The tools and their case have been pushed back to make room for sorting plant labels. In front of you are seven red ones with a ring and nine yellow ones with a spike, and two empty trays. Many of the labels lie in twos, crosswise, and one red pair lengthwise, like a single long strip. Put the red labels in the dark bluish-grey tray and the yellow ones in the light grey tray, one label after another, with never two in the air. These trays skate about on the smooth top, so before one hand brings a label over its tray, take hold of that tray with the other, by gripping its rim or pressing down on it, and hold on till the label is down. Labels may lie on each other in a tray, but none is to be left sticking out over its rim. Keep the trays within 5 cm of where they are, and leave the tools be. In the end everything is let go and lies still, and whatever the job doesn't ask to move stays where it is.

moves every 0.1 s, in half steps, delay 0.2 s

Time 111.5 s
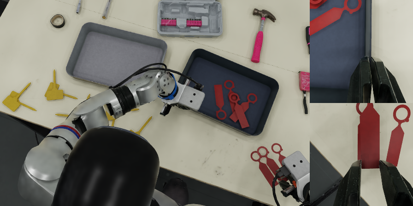C571 R580720273479592532586501552021e563648237 L524728321553584487459511409002e464678300

R469494568496506499490
R471498570497506497490
R472500572497508497490
R484500545
R485502546499504496490
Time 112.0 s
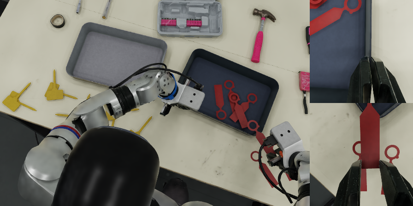C571 R574718288480592533588503547021e564649242 L524728321553584487459511409002e464678300

R481504560499504498490
R474504579501506497490
R481512575501510496490
R485518567501508496490
R487520560501508496490
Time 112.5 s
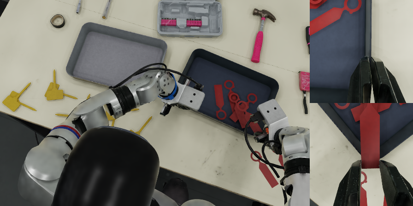C571 R567719303481593532590504543021e563655252 L524728321553584487459511409002e464678300

R497510543500506494490
R500516527500504494490
R501520523
R496524522
R498520520
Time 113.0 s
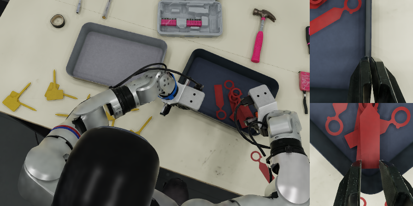C571 R564724312484593532592503538021e560660261 L524728321553584487459511409002e464678300

R499514517
R498514515
R496512516
R496512514501498497490
R496510514
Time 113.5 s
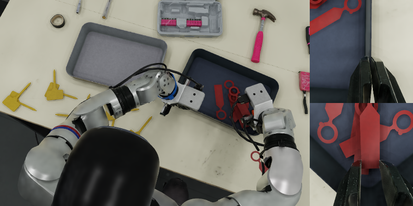C571 R563728315485593533593502537021e558664265 L524728321553584487459511409002e464678300

R495506512
R497502509501496497515
R496498508502496499515
R494498508502496499512
R494498508
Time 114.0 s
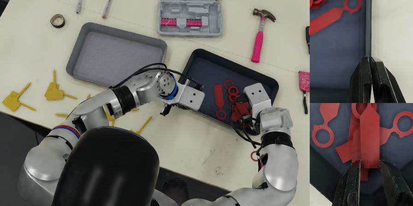C571 R563730316485593533593502536028e556665266 L524728321553584487459511409002e464678300

R494498506
R495496506
R497496505
R499496504
R499498504
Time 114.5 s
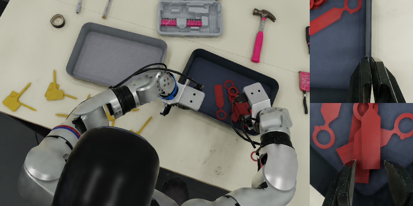C571 R563731316485593533593502537035e556665266 L524728321553584487459511409002e464678300

hold
hold
hold
hold
R503474491
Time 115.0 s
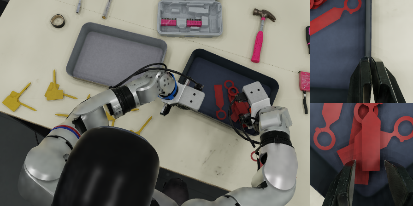C571 R563730317485593534593501538035e556665266 L524728321553584487459511409002e464678300

R506448479501496502500
R507434460503494503500
R502438451506492506500
R501458437507490508506
R502474432507488508505
R497484451507490508500
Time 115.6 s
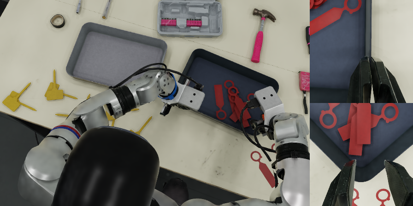C571 R568720308486593534592499540036e562657257 L524728321553584487459511409002e464678300

R500492454509492508500
R508500443509492508500
R512502444508494506500
R509508449508492506500
R511518448508492506500
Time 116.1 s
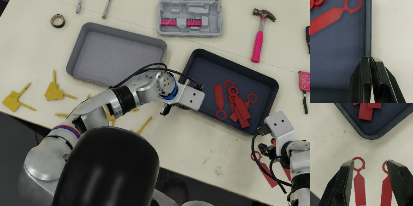C571 R571718294481591536589501545040e564651244 L524728321553584487459511409002e464678300

R516520445506494505500
R515510466
R513512473
R513518473503502501500
R515520468
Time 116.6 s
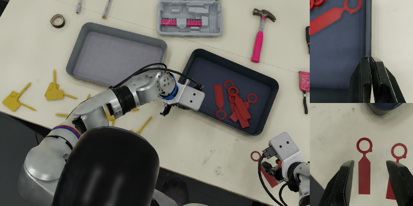C571 R573721285476589539586501551040e563650239 L524728321553584487459511409002e464678300

R511518474501500502500
R512514477
R510514478
R511514474498502501500
R509514474
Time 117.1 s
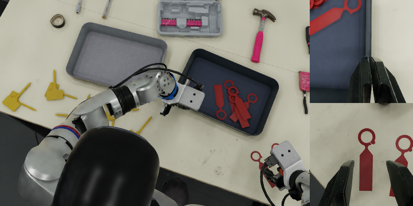C571 R574724281474588541585501552040e563652238 L524728321553584487459511409002e464678300

R509514476
R509510481
R507508483
R506504486
R504506486
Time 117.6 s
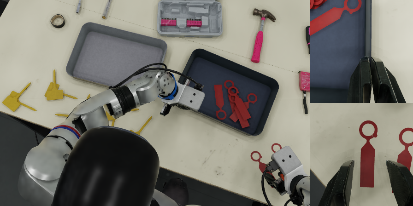C571 R575726279474587541585501553040e563653238 L524728321553584487459511409002e464678300

R506506486
R506504486
R503502491
R503500495
hold
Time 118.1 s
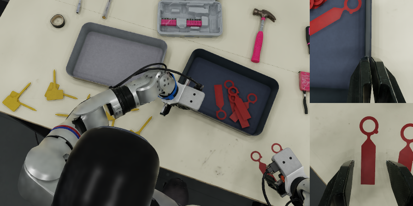C571 R576727277474588540585502552040e563654238 L524728321553584487459511409002e464678300

hold
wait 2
R500524500
R501548502502498499500
R502548499
R507532496
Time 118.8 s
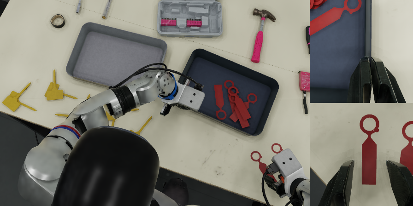C571 R575729277473587541586502551040e563655238 L524728321553584487459511409002e464678300

R505514496499498496460
R502508499499500498460
R495508497498498501475
R495508497498498501477
R495508497496498501477
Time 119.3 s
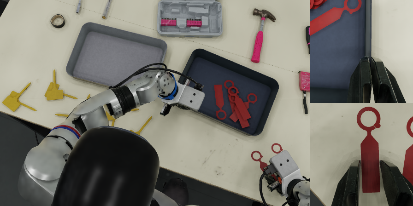C571 R576734278475587542586500551024e563660239 L524728321553584487459511409002e464678300

R495508497496498501477
R494492495
R494474495
R490452507
R490436522
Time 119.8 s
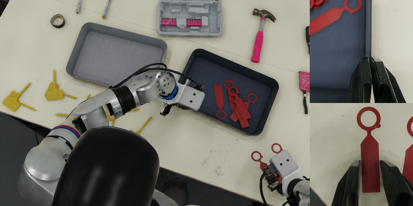C571 R576733277474588540586501552024e563659239 L524728321553584487459511409002e464678300

R489452526
R489476520
R495492512
R501490510
R502490512
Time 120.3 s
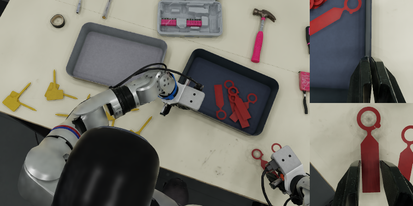C571 R575726278474589538585503552024e563652238 L524728321553584487459511409002e464678300

R502490512
R501492510
R500496506
hold
hold
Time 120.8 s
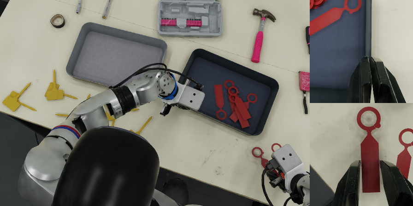C571 R575725279474588539585502552024e563652238 L524728321553584487459511409002e464678300

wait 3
R490482516
R480464531500496500490
R467462548500494500490
R456474555498494501490
R464484545496494501490
R464492547496494499490
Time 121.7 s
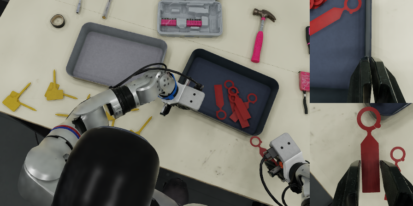C571 R571718286473587541584501554024e563649239 L524728321553584487459511409002e464678300

R462496554496492499490
R462496554497492499490
R465500555497494497490
R461504558497494497490
R462504560497492499490
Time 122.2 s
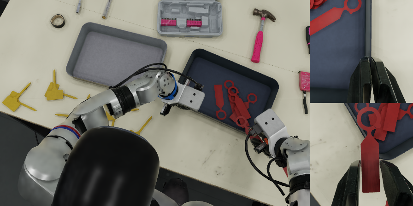C571 R563716299470587539582502557024e564652245 L524728321553584487459511409002e464678300

R468508558499494496490
R470514559499494496490
R472516553497494497490
R477526549499496496490
R480530544499496496490
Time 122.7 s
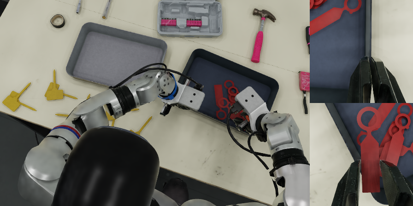C571 R553717311468587538578502562024e562658255 L524728321553584487459511409002e464678300

R479532542499496496490
R492516528501496496490
R497518518
R496522514
R492524515
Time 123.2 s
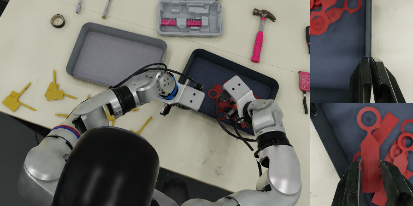C571 R548724320467588536577503564024e557664265 L524728321553584487459511409002e464678300

R495522510
R496520508499496496490
R494518508499494498490
R494516508
R494514508
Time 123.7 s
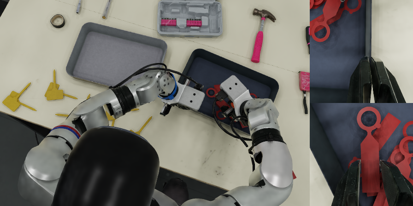C571 R548728323468587536577502564024e555666267 L524728321553584487459511409002e464678300

R494514506
R493508504499496498514
R494506502499496498513
R494502502499496498510
R494502502
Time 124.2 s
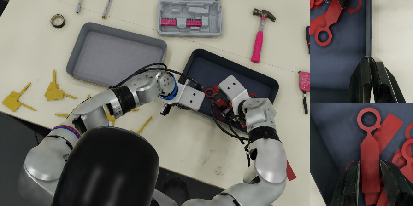C571 R547731324467587536576502564030e553668269 L524728321553584487459511409002e464678300

R494502502
R492502502
R494500502
hold
R499498503
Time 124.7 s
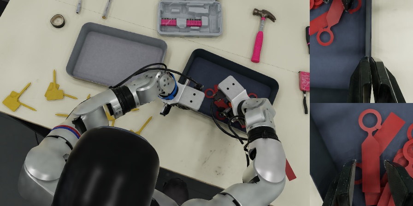C571 R547731324467588536576502565035e553669270 L524728321553584487459511409002e464678300

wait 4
R510472491499502498500
R519446480497504497500
R531434463493508498500
R534438454491512499500
R542456447491512499506
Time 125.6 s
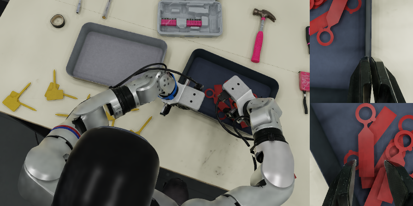C571 R551726321471589534576500565035e556664267 L524728321553584487459511409002e464678300

R542470445492510500506
R534482456494508502500
R540490452494510500500
R545496448494510500500
R547498448493510498500
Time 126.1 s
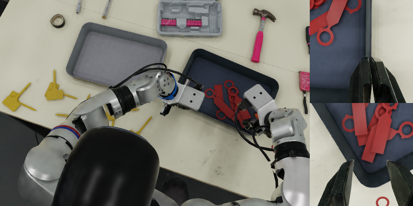C571 R562718310477593530582501558041e562657258 L524728321553584487459511409002e464678300

R547504450493510498500
R554510445493512498500
R554512445493512498500
R558516444492512496500
R556522445492512496500
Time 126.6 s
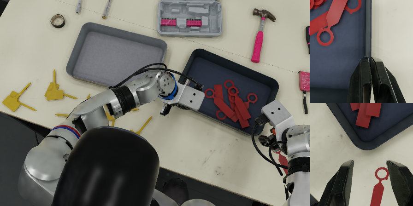C571 R571718300481594527585502553041e563654252 L524728321553584487459511409002e464678300

R555524447492512494500
R541514462496510495500
R534514468496508495500
R530518468495508497500
R530520468495508497500
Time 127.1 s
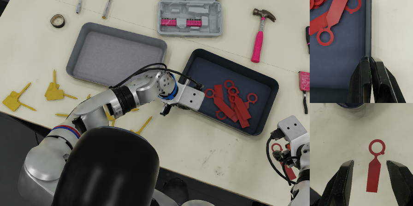C571 R581722290485596525589502546041e563655249 L524728321553584487459511409002e464678300

R525518471495506497500
R523514474495506497500
R521512475495506497500
R520512475495506497500
R518512476495506497500
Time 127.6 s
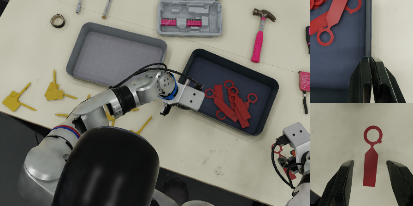C571 R586725287487596524590502543041e563657249 L524728321553584487459511409002e464678300

R518512476495506497500
R516510476495504497500
R512508479495504497500
R509506482
R508506485
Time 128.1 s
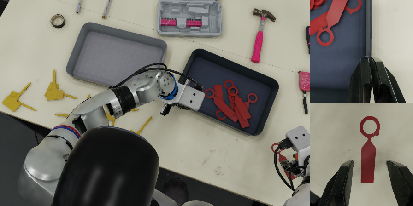C571 R588726285488597523591501542041e563659249 L524728321553584487459511409002e464678300

R508504485
R508504485
R507502487
R506502492
R505500494
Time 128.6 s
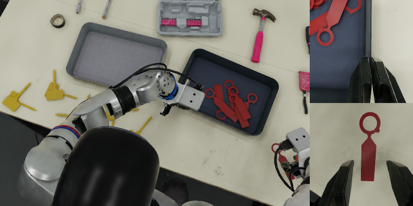C571 R588727284489597522591501541041e563659249 L524728321553584487459511409002e464678300

R503500497
hold
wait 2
R499524496
R500546494
R503546497
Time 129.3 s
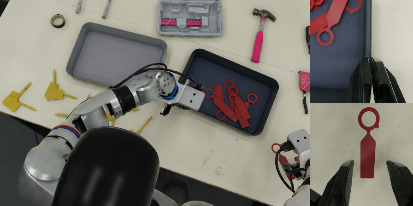C571 R589728282489597521592501540041e563659249 L524728321553584487459511409002e464678300

R506528500
R508512498501500497460
R499508498500498500460
R493508498499498503475
R491508499497498503477
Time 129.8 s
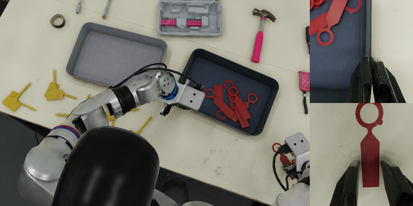C571 R590734282491597523592500540026e561665251 L524728321553584487459511409002e464678300

R491508499497498503477
R491508499497498503477
R491492499
R493476498
R486454509
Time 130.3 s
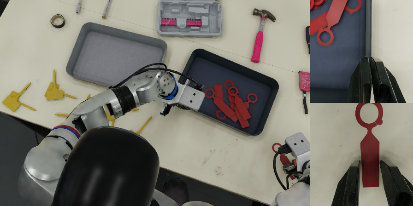C571 R590734282490597522591500540024e561664252 L524728321553584487459511409002e464678300

R488436521
R486452523
R488480516
R497492509
R501492510
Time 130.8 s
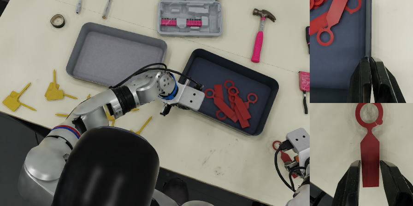C571 R588726282489598519591503542024e563657249 L524728321553584487459511409002e464678300

R503492510
R503490510
R500492508
R500494506
R502496506
hold
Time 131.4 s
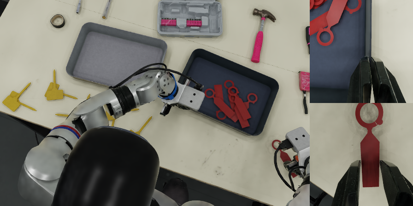C571 R587725283488597519591503542024e563657248 L524728321553584487459511409002e464678300

hold
hold
hold
R484482515
R469464528
R448464543
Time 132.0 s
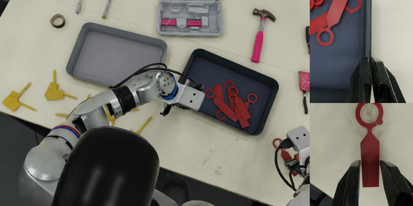C571 R588724284489597521591502541024e563656249 L524728321553584487459511409002e464678300

R440474550
R447482544
R447488544
R442492549
R441494552
